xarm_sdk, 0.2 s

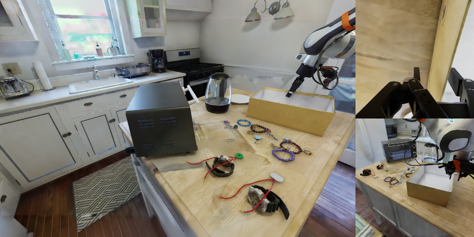R 524 -518 89, 28 5 -96, -17 98 0, 44. Camera 302 467 382, 71 -53 -47, -63 -78 -6
arm.set_servo_cartesian([524.1, -518.3, 89.4, -180.0, 16.6, -170.0])
arm.set_gripper_position(427)

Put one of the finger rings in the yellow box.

arm.set_servo_cartesian([520.2, -515.2, 89.8, -179.9, 16.2, -170.0])
arm.set_gripper_position(428)
